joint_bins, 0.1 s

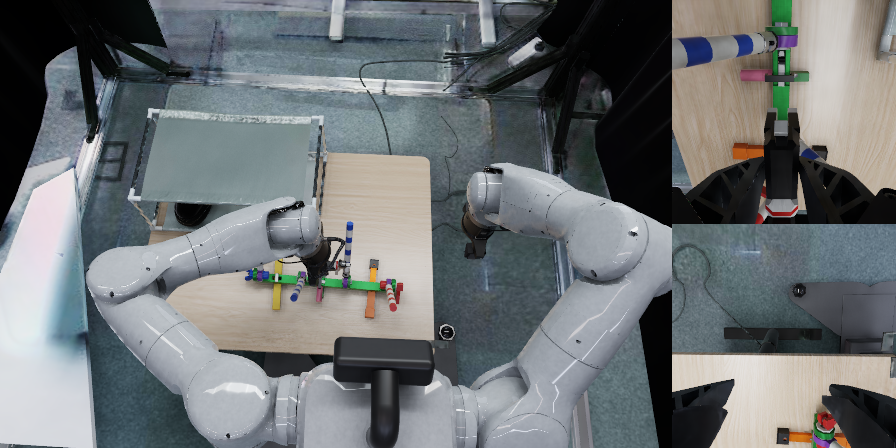R joints 42 -66 -77 -101 -112 -16 -38, 405 -228 217, 0 -1 -100, -100 1 0, 64. L joints 11 -37 9 -112 151 -49 47, 340 92 170, 0 -26 -96, 100 -2 1, 20. Camera -23 53 1304, 38 2 -92, 5 -100 0

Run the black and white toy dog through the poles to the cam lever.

128 128 128 128 128 128 128 212 130 122 126 130 125 122 124 20
